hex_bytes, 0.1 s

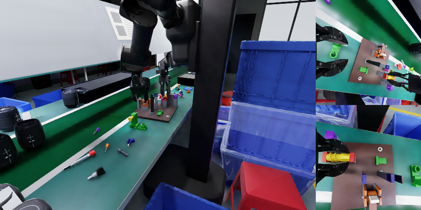R 63 415 1199, 6 96 -28, -94 16 31, 24. L -103 341 912, 1 82 57, 100 0 -1, 45. Camera 533, 0 38 92, 100 0 0

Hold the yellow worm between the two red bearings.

7FB7FA80A800800800FFF800800800800800800918
